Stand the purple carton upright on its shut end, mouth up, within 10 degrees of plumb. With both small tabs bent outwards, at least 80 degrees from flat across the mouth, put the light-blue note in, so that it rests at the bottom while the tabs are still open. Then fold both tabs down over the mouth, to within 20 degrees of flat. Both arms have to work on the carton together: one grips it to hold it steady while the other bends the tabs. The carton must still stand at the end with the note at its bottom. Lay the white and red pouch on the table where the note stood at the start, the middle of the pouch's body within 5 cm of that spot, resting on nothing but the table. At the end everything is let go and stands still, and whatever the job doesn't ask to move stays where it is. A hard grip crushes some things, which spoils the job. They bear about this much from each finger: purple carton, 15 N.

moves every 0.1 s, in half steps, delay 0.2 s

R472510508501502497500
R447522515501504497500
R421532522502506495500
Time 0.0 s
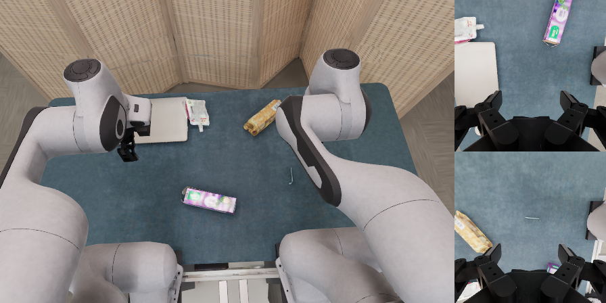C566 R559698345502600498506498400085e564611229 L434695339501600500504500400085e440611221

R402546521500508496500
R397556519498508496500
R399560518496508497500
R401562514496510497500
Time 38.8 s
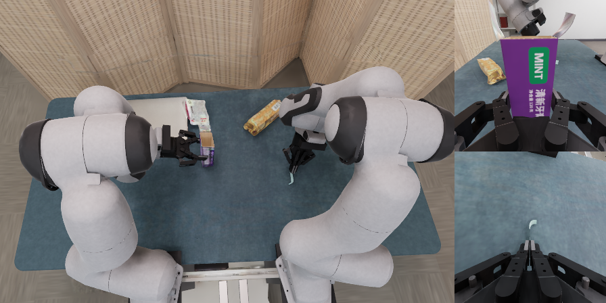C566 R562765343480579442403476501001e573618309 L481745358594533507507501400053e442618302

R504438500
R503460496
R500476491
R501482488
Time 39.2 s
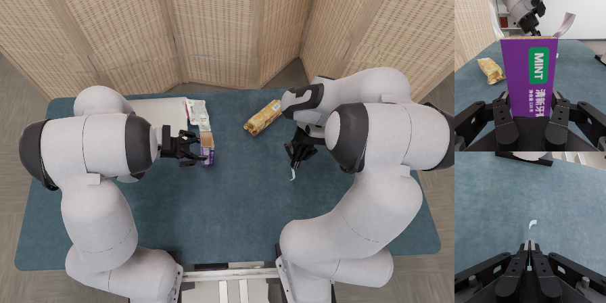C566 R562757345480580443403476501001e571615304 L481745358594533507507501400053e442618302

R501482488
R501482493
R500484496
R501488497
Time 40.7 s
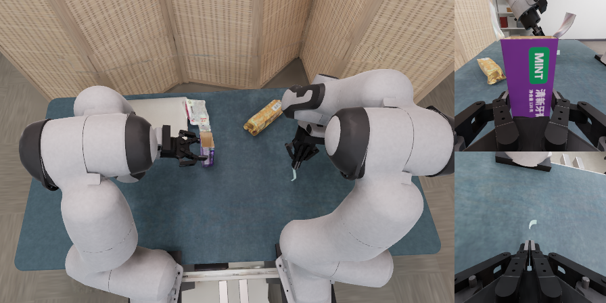C566 R562754343480579442403476501001e570613301 L481745358594533507507501400053e442618302

R481478508509492509499
R463452511519482519499
R449426514527476524499
R443406512534472525499
R444398505536472524499
R444398498537470526499
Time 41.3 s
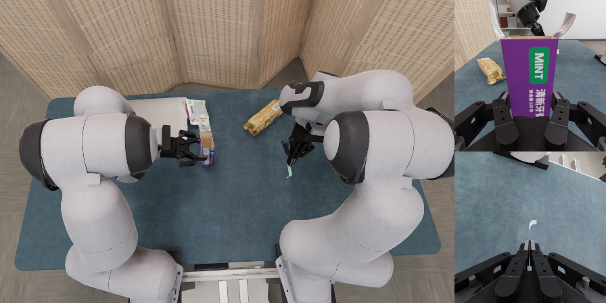C566 R556750346475581447406466492001e569611297 L481745358594533507507501400053e442618302

R447404494534470525499
R446412493534470525499
R444420496534470525499
R441426495535470527499
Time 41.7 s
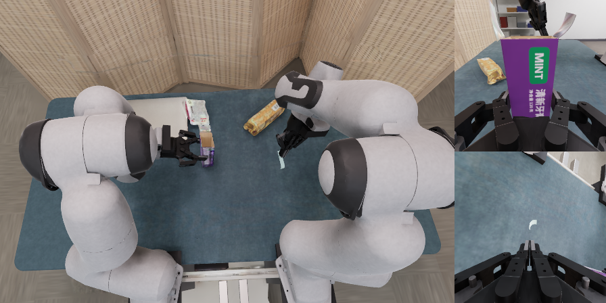C566 R548736349469585458415455472001e563606283 L481745358594533507507501400053e442618302

R439430496533470528499
R439432496533470528499
R441434495532472526499
R442436497533472528499
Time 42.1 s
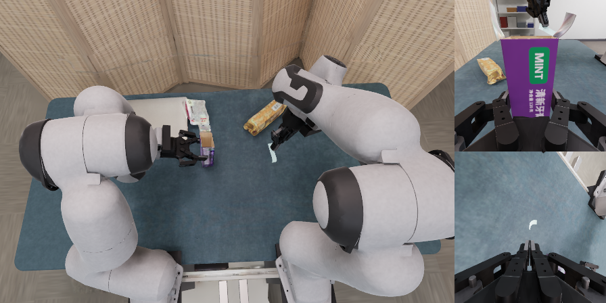C566 R539726351461586467428450452001e560604272 L481745358594533507507501400053e442618302

R444440496533472528499
R444442496533470528499
R445446495533470528499
R443448494533470528499
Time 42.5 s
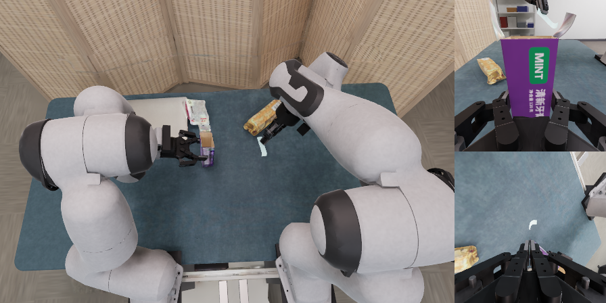C566 R530718353452585476444450434001e558603265 L481745358594533507507501400053e442618302

R443452494532472530499
R443454494532472530499
R445458495532472530499
R445462495531470529499
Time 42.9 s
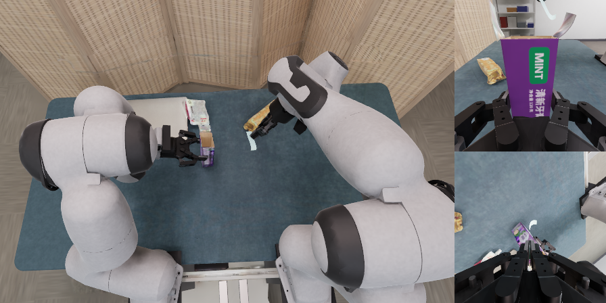C566 R521711355443580482463455419001e557603260 L481745358594533507507501400053e442618302

R445464495531470529499
R445466495532470530499
R444470496532470530499
R444474498530470531499
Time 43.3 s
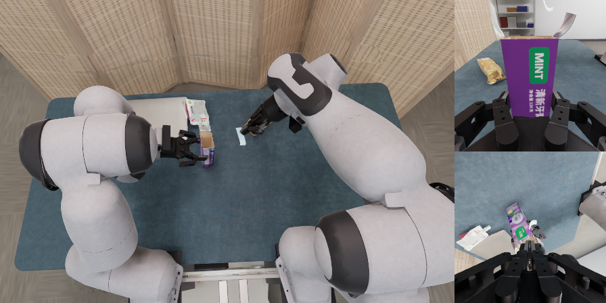C566 R512706356434573486482465408001e558603259 L481745358594533507507501400053e442618302

R444480498530470531499
R444486501529470530499
R440494503528470531499
R436502507528468531499
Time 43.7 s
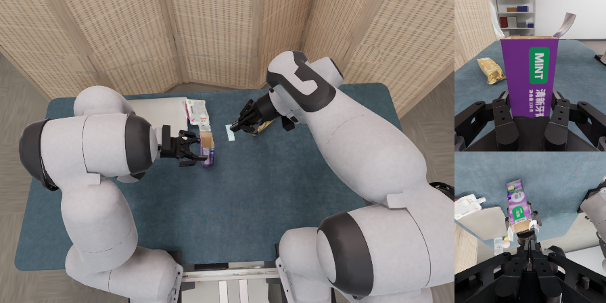C566 R504702357425565488500482402001e559603259 L481745358594533507507501400053e442618302

R432508509520474525499
R435512514513480520499
R440510519508484514499
R447508519505488509499
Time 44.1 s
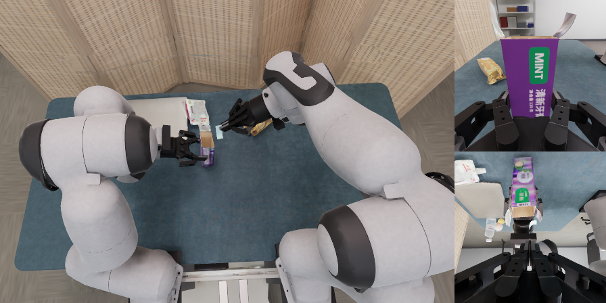C566 R496701356418556487514498401001e559603263 L481745358594533507507501400053e442618302

R459514517503492505499
R467520515
R475524513
R477526512
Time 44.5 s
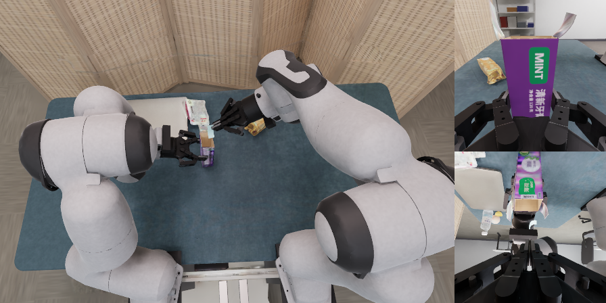C566 R490702358416553485519502402001e559603268 L481745358594533507507501400053e442618302

R479526511
R476526511
R478522510
R480516509
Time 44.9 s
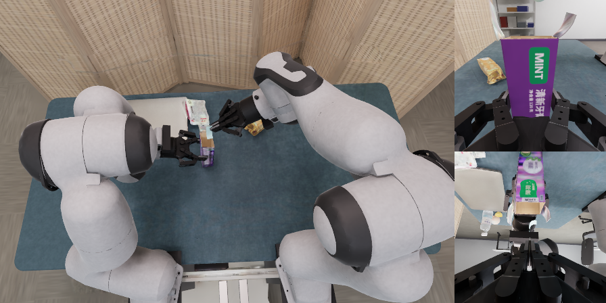C566 R489705358416552485519502402001e559603270 L481745358594533507507501400053e442618302

R482512509
R483508511
R483506511
R483506511
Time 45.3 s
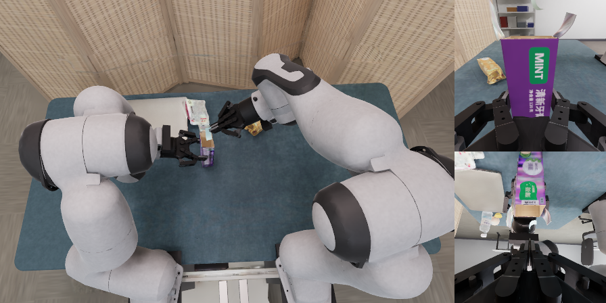C566 R489706358416552485519502402001e558604272 L481745358594533507507501400053e442618302

R484508509
R489508506
R496506505
hold
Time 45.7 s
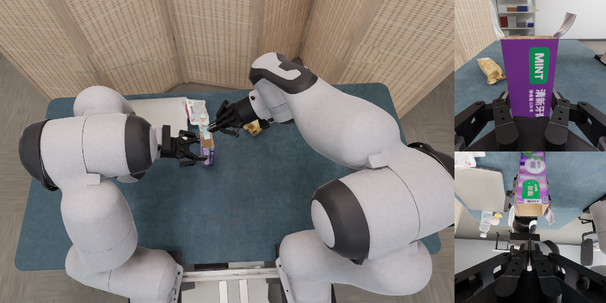C566 R487707359416553484520502402001e558604273 L481745358594533507507501400053e442618302

R505496502
R506494499
R506494499
R505494497
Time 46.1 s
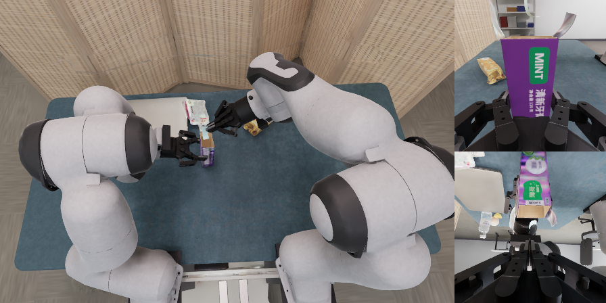C566 R486708359416552483520501402001e558604275 L481745358594533507507501400053e442618302

R504496495
R502496495
R502496495
R501496493
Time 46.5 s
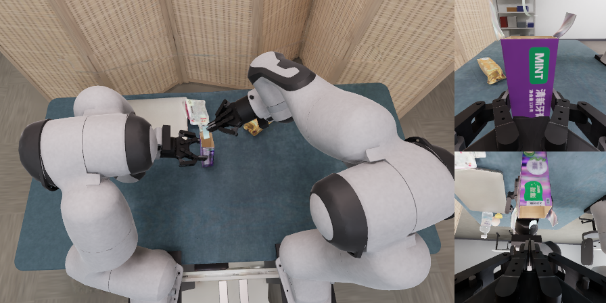C566 R486708360416552484520502402001e558604275 L481745358594533507507501400053e442618302

R501508493
R502520492500500496499
R502534490
R500548491
R498558492
R495560496
R496558500
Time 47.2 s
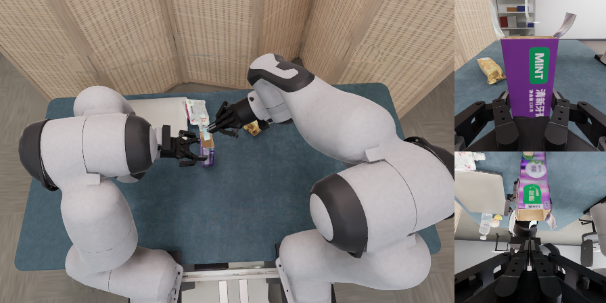C566 R487710359417553484520502402001e558604276 L481745358594533507507501400053e442618302

R495546503
R495540503
R493536504
R493534504
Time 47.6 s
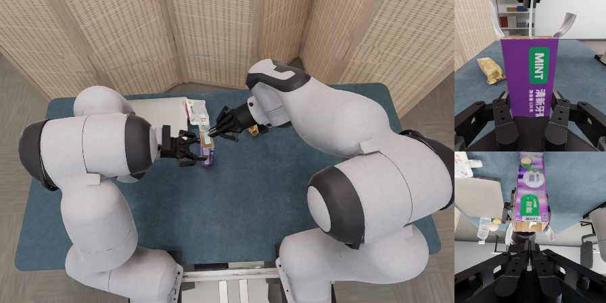C566 R487715358417554484520502402001e558605279 L481745358594533507507501400053e442618302

R492536502
R492538502
R492534502
R492530502
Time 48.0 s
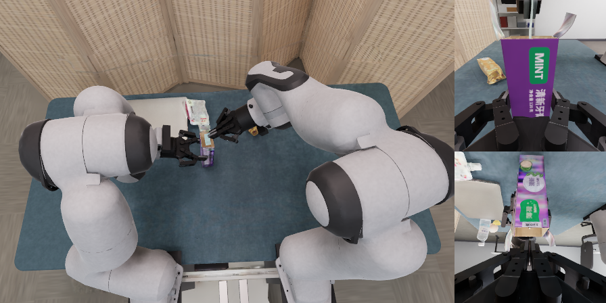C566 R487718358417554484520502402001e557605281 L481745358594533507507501400053e442618302

R493524504
R493520504
R493516504
R493516504
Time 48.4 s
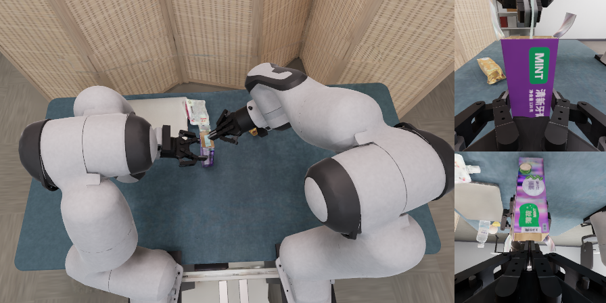C566 R487720358417554484520501402001e557606282 L481745358594533507507501400053e442618302

R493516504
R495512503
R495506503
R497500504
